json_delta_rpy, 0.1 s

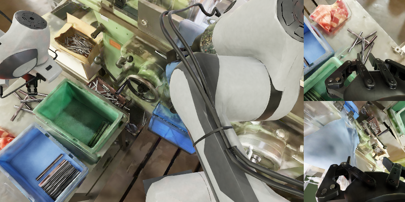R 350 -360 401, 48 2 -88, -1 100 2, 88. L 470 151 137, -2 38 -93, 100 7 1, 30. Camera 45 -143 848, 39 -18 -90, -21 -97 11

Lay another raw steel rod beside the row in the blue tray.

{"left": {"position": {"x": 0.1, "y": 0.2, "z": -2.7}}}
